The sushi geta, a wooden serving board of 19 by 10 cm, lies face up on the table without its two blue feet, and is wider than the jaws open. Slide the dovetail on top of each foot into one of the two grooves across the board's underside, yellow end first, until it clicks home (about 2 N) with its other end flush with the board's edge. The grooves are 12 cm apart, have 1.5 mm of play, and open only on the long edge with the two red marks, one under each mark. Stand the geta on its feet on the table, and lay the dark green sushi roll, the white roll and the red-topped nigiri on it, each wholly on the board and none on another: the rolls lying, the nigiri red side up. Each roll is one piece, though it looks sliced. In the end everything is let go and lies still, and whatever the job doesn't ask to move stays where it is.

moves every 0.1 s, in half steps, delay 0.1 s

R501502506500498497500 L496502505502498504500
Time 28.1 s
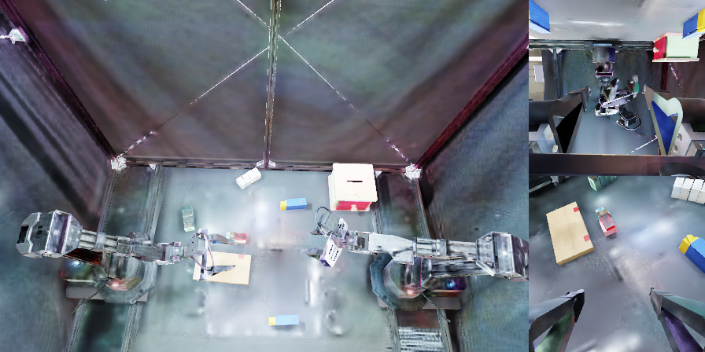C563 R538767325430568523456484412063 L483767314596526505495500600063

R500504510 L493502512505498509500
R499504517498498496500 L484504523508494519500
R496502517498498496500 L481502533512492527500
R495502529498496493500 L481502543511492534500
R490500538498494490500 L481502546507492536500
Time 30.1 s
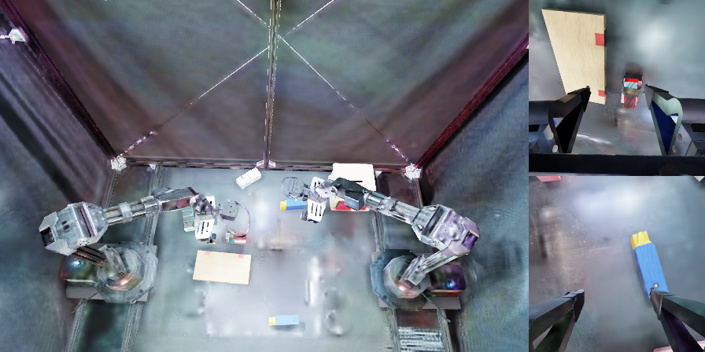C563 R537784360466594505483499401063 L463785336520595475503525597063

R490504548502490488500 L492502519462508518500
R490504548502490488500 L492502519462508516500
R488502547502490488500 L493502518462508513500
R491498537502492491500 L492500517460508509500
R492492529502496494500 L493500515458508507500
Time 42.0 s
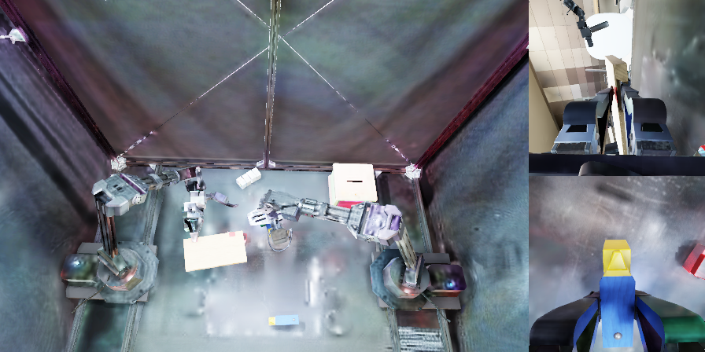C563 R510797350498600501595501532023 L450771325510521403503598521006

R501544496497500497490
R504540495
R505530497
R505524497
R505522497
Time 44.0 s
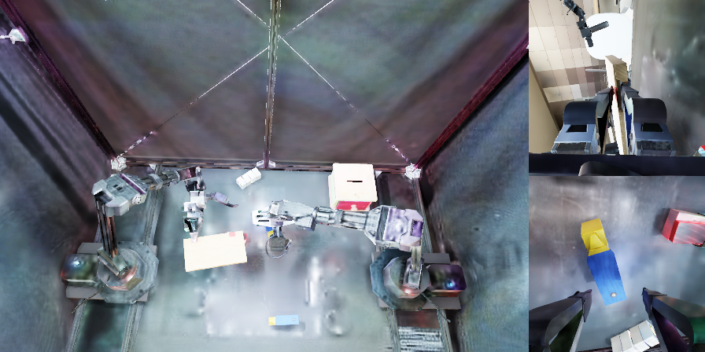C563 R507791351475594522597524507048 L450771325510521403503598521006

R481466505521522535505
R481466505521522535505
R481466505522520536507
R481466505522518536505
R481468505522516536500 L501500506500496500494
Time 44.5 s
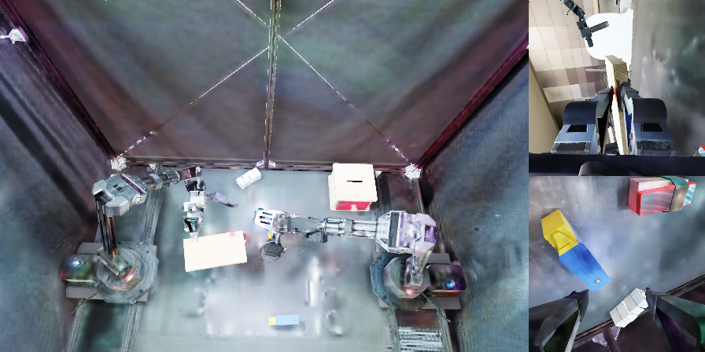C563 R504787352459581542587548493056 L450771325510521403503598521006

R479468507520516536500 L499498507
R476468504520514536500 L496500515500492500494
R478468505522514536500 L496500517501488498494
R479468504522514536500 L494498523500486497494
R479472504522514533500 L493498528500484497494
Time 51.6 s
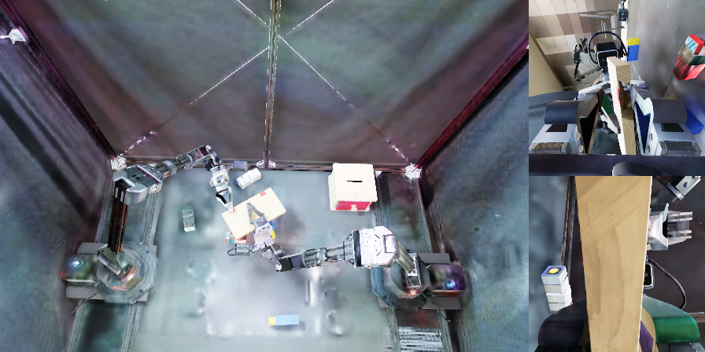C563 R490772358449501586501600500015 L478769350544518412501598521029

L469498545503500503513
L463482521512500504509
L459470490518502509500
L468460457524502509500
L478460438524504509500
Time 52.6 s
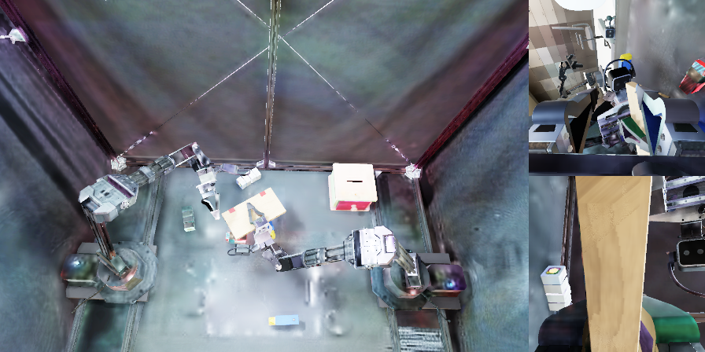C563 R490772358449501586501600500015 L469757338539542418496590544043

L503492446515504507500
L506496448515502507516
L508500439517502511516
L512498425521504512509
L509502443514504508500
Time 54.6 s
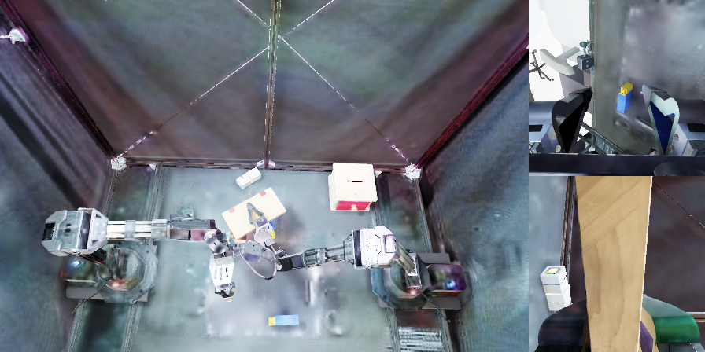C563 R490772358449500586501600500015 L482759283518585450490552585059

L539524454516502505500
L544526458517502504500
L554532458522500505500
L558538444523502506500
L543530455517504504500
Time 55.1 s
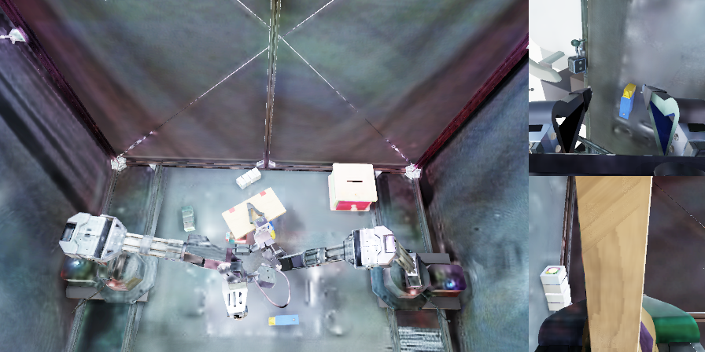C563 R490772358449500586501600500015 L489764271512592463491538592059

L546532462517502504500
L554538464522500505500
L562546455523502506500
L546534465517504504500
L548536472517502504500
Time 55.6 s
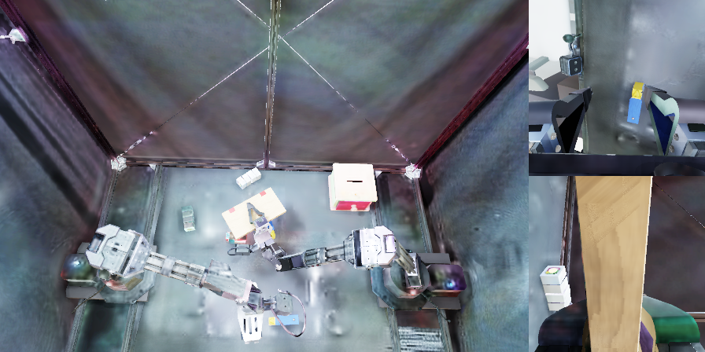C563 R490772358449500586501600500015 L497771261506597475494526596059

L560542473520500503500
L566552468525502504500
L547538473519502502500
L543534481517502501500
L550532489516500500500
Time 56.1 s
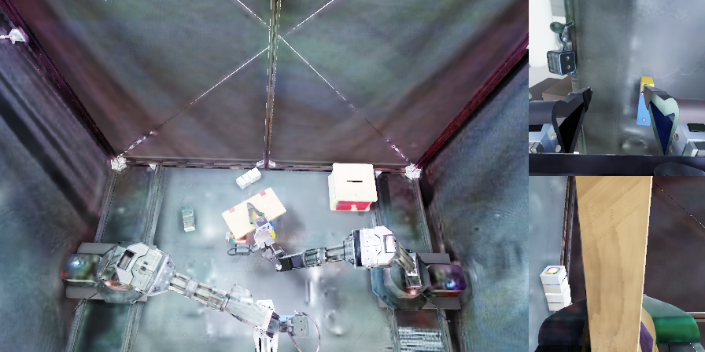C563 R490772358449500586501600500015 L506779256502599488496512599059

L549534493514498501500
L542530493513498500500
L536522493511498499500
L529518493510498498500
L527514496508498499500
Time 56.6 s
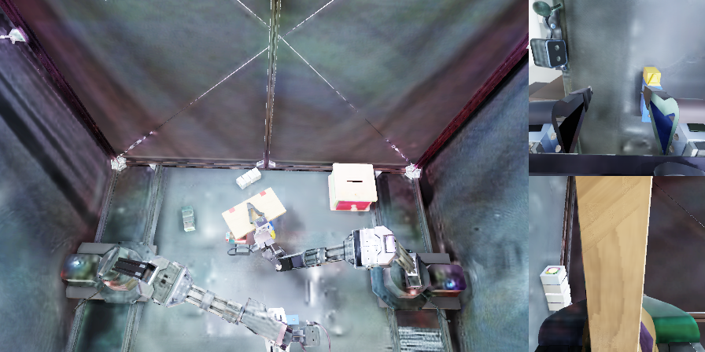C563 R490772358449500586501600500015 L512785254499600496497504600059

L525512497507498498500
L524512499507498498500
L524512499507498498500
L524512496507498498500
L520510498505498497500
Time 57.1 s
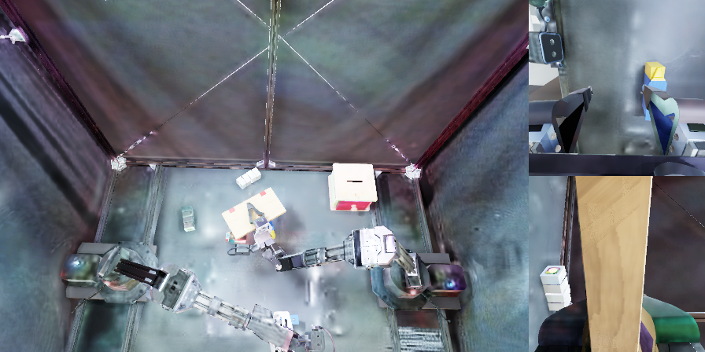C563 R490772358449500586501600500015 L515788253497600499498501600059

L514504498504496495500
L513502500504496495500
L513500500502496494500
L512500502502496494500
L512500502501496496500
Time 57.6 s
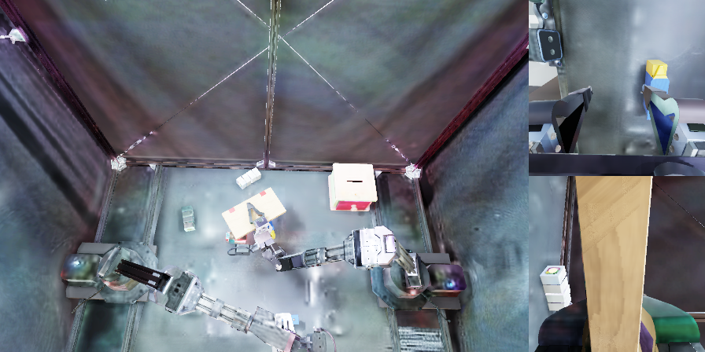C563 R490772358449500586501600500015 L516788252498600500497500600059

L506500502
L504500501
hold
hold
hold
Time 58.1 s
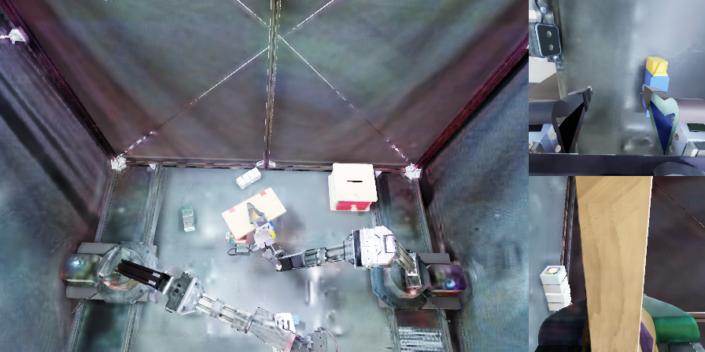C563 R490772358449500586501600500015 L517788253499600501496499600059

hold
L507502508
L509506515
L518514532
L528518551
L537520568
L541522577
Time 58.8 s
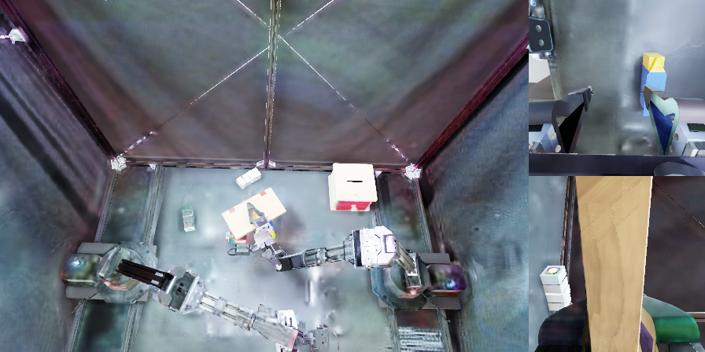C563 R490772358449500586501600500015 L521791258499600501497499600059

L536524570
L531526561
L522532543
L513538528
L509540515
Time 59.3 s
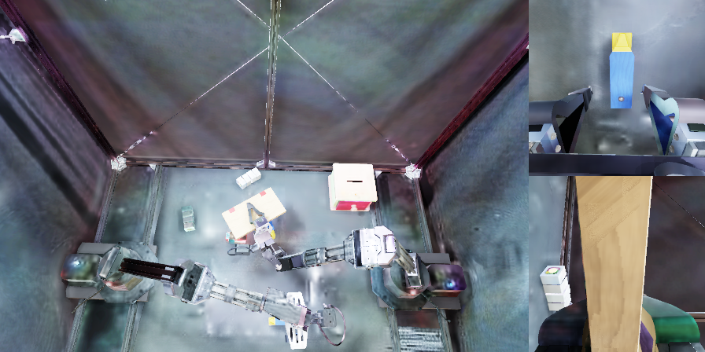C563 R490772358449500586501600500015 L527797268500600500496500600059

L501544511
L495538509
L495530509
L495520509502500504490
L495514509502500504490
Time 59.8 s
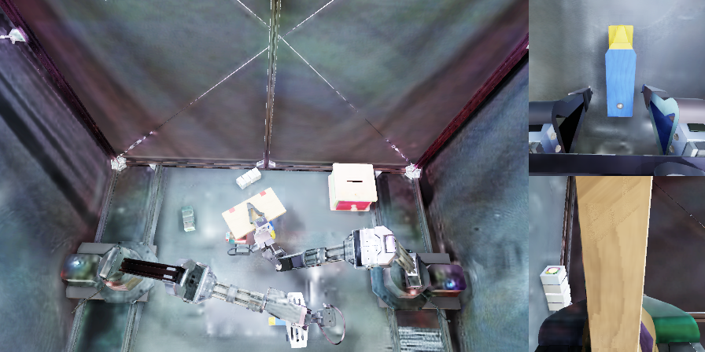C563 R490772358449500586501600500015 L527803268500600500496500600055

L495508509500500503482
L498500506502500501487
L499502507502500501475
L498500509500500503481
L499500504499500502478
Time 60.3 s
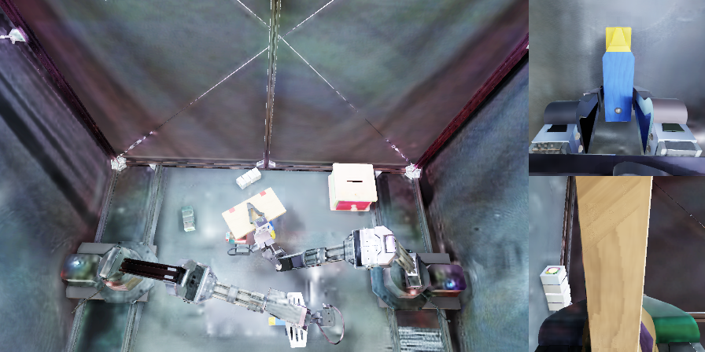C563 R490772358449500586501600500015 L527804269499600501496499600022

L501500506500500500486
L500492503500500500487
L499486504500500500487
L487462507500492500487
L474438510498486499490
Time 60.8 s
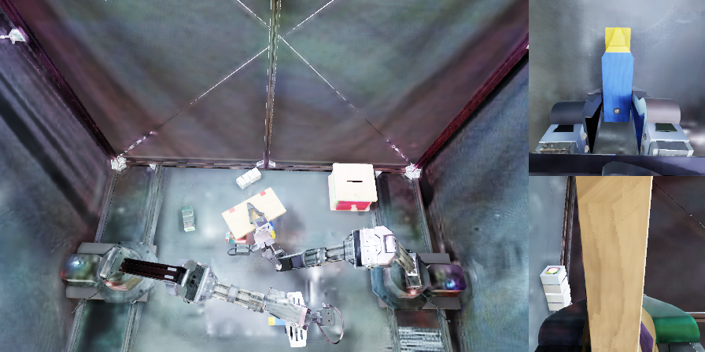C563 R490772358449500586501600500015 L526803269498600501495498600021

L448416517500472497490
L431402519498462496490
L419402527499456494490
L411408531498456496490
L407420543500456497490
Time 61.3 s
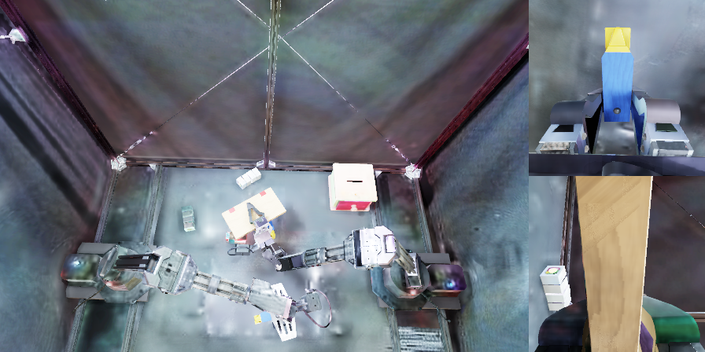C563 R490772358449500586501600500015 L511786274498600501468498595021

L406426553500454500490
L416440553500460500490
L428452552500464500490
L434464547500468500490
L437468550500468500490
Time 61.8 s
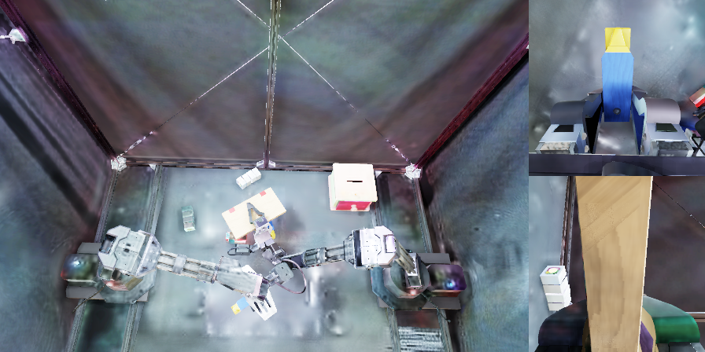C563 R490772358449500586501600500015 L494773285498600501441499581021

L437470552500468500490
L441474555500468500490
L442480556500468500490
L442482559500468500490
L442486559500468503490
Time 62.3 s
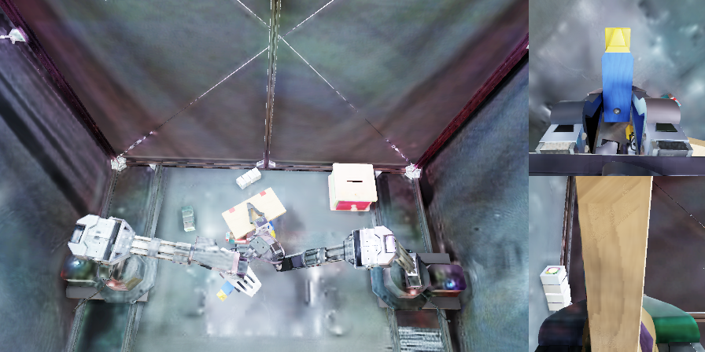C563 R490772358449500586501600500015 L482767297500600500424500565021

L446488561500468503490
L446494564500468503490
L447496566500468503490
L451498568500468503490
L452502572499468504490
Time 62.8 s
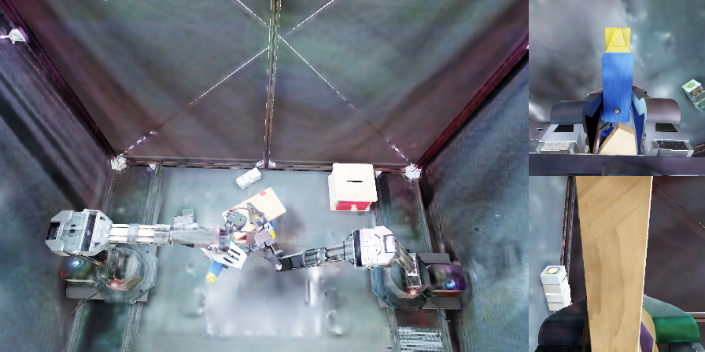C563 R490772358449500586501600500015 L472763312501600500410501545021

L454504571499468504490
L458508571499468504490
L461512571499468504490
L461514571499468504490
L466518575499468504490
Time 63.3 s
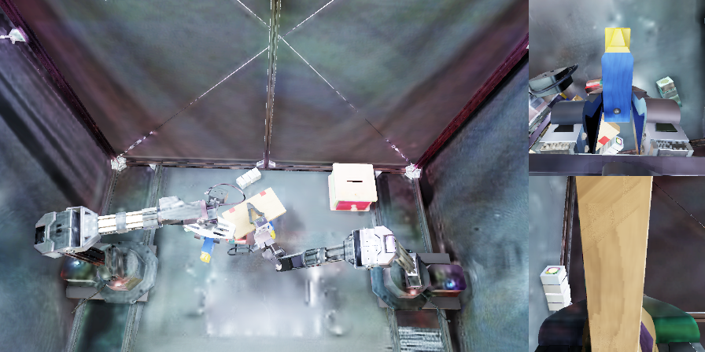C563 R490772358449500586501600500015 L464762328500600500403500522021

L470520576499468504490
L471522574498468506490
L476526575496466505490
L480532576496466505490
L486532576499468504490
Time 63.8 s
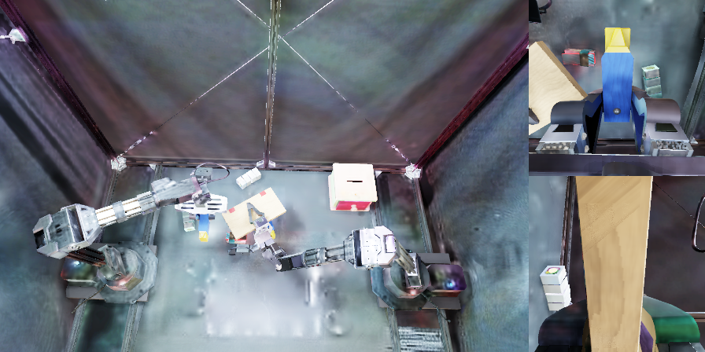C563 R490772358449500586501600500015 L458765346500600499400500498021

L494534577499468504490
L502536578497468503490
L503534579499468502490
L508538576499468502490
L514544575499468502490
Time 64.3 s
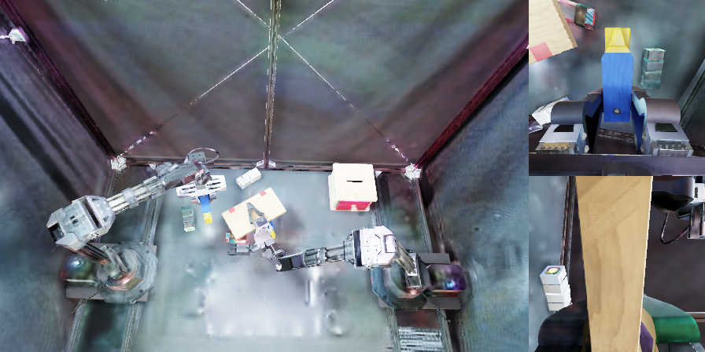C563 R490772358449500586501600500015 L457771362500600499403500474021

L517544572499470502490
L522542562499470502490
L525540548499474502490
L526536538499478502490
L518526525499486502490
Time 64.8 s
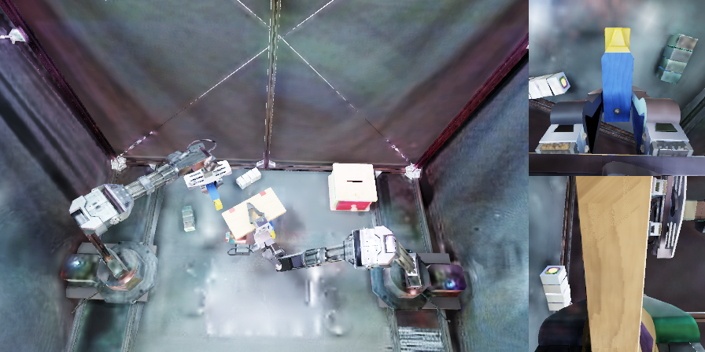C563 R490772358449500586501600500015 L461779375500600499411499454021

L518514507499490502490
L519510492499494502490
L520508485499496502490
L522508482
L518508484499498502490
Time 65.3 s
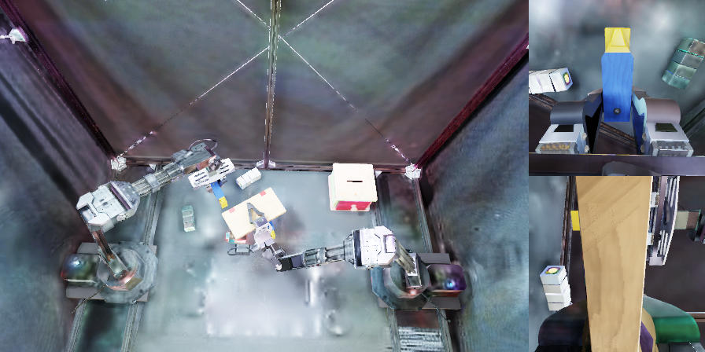C563 R490772358449500586501600500015 L464780375500600499414499450021

L517508485
L515504484
L517504483
L514504483
L510504488
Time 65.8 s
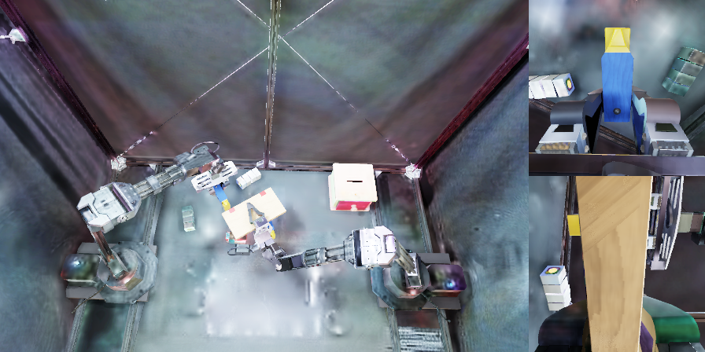C563 R490772358449500586501600500015 L466780373500600499414499449021

L509504492
L505504494
L507504495
L507504495
L507504495
L503506497
L501504498
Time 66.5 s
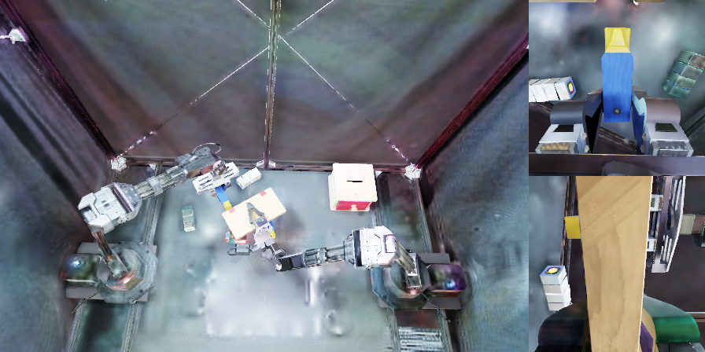C563 R490772358449500586501600500015 L467780372499600499414499449021

hold
hold
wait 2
L501500496
L506500489
L507500488
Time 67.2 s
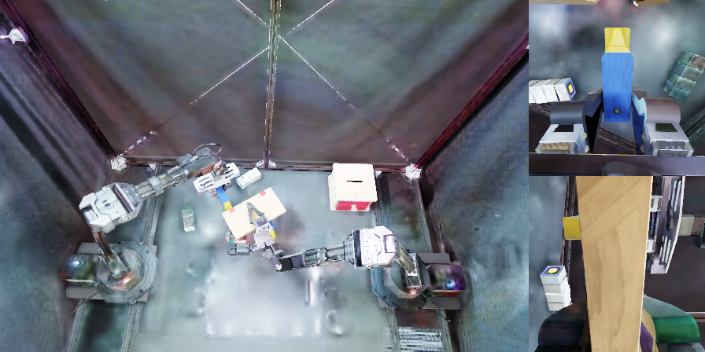C563 R490772358449500586501600500015 L467780371499600499414499449021

L507500485
L506500487
L504500488
L504500485500498500490
L504500483
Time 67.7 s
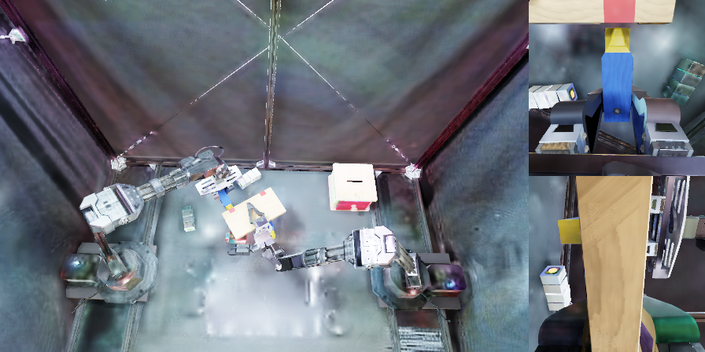C563 R490772358449500586501600500015 L469780369499600499414499448021

L503498484
L500496487
L498494490
L496490492
L497486495
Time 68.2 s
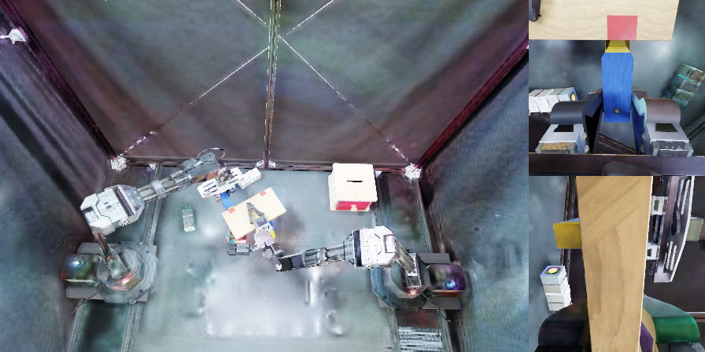C563 R490772358449500586501600500015 L471780367499600499415498448021

L498484493
L499482494
L503480497
L501478498
L501478498
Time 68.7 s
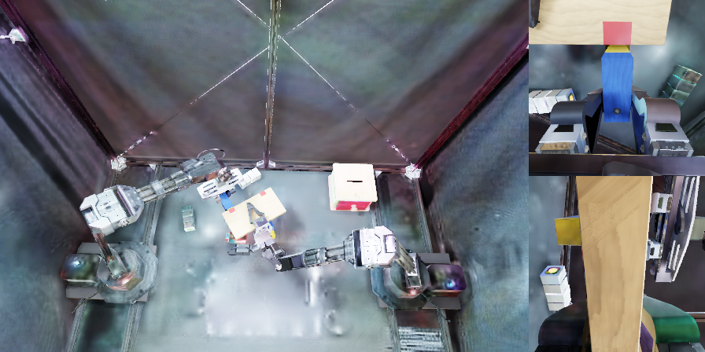C563 R490772358449500586501600500015 L470779366498600498415497448021

L503476497
L503476497
L503478497
L500500500500500500490
R502504501 L500500500
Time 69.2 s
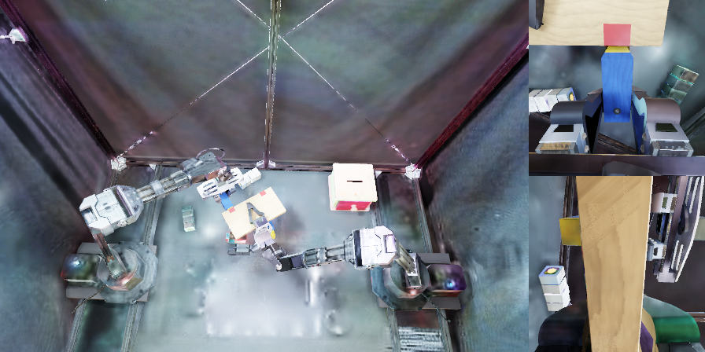C563 R490771358449500586500600500015 L470778366497600498415497448021

R500504500
hold
L501500498500504500490
L503500497500508500490
L505500494500510500490
L509498492500512500490
L510498488500508500490
L511498486
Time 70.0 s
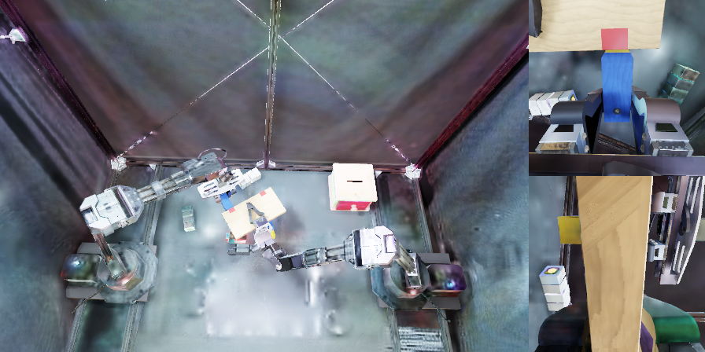C563 R490771358449500586500600500015 L471778365497600498413496452021

L507498488
L508498486
L510498485498498499490
L510498485
L510498485498496499490
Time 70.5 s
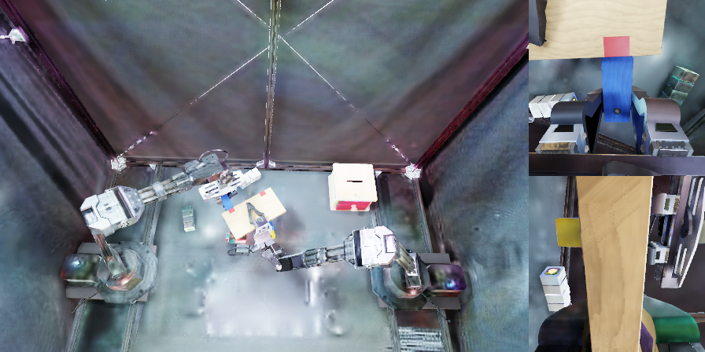C563 R490771358449500586500600500015 L472778363497600498413496451021

L508498486500494500490
L507498488
L507498488
L507498488501498498490
L507498488
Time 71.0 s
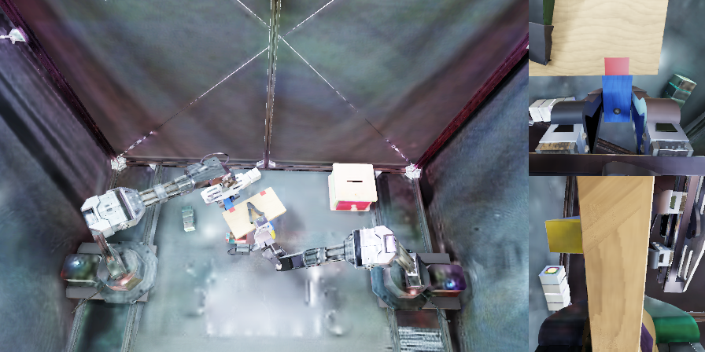C563 R491771358449500586500600500015 L474778360497600498414496449021

L505500491
L504500488
L506500487
L506500487
L506500487498502499519
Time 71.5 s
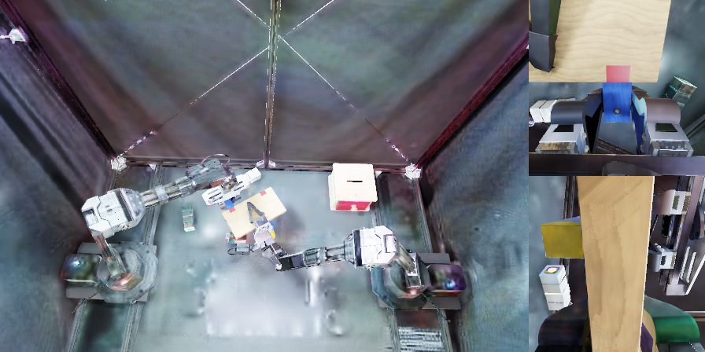C563 R491771359449500586500600500015 L475778360497600499415497448021

L506498487498502499519
L502500488498502499513
L498500496
hold
hold
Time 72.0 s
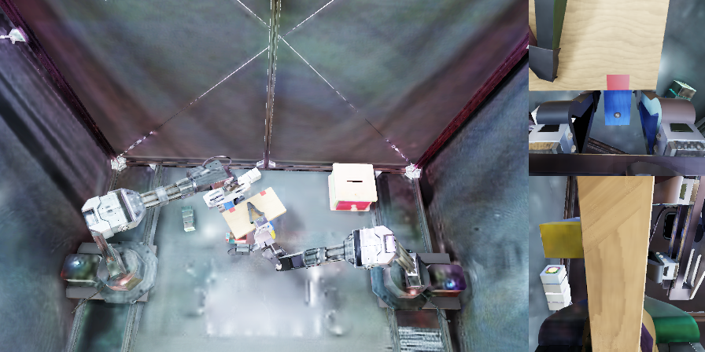C563 R491772359449501586501600500015 L476778358498600498414497449039

L496500499
L492500504
L491498511
L492498514
L489496517492498494500
L487494516483498489500
